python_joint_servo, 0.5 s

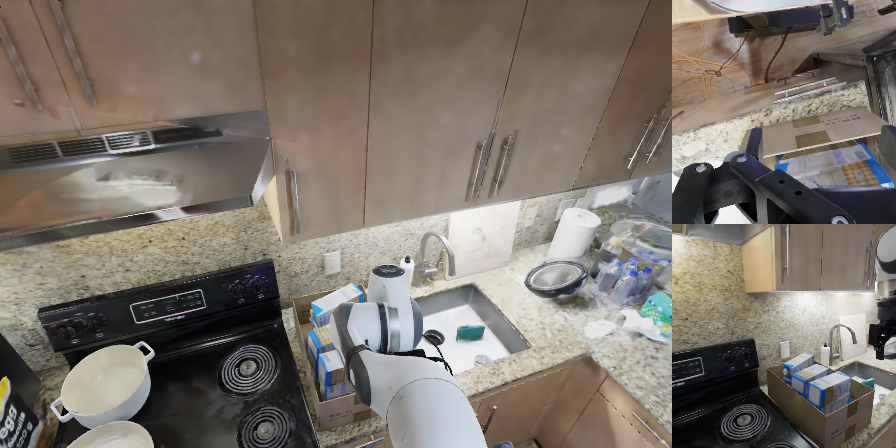R joints -7 -46 -3 -160 -3 108 -1, 267 -55 330, -11 -1 -99, 12 99 -3, 86. Camera -253 157 1198, 81 -15 -57, -18 -98 -1
arm.servo_j([-0.130, -0.807, -0.059, -2.795, -0.045, 1.887, -0.024])
arm.gripper.move(0.086)

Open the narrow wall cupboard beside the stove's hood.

arm.servo_j([-0.063, -0.897, -0.082, -2.734, 0.020, 1.991, -0.095])
arm.gripper.move(0.038)
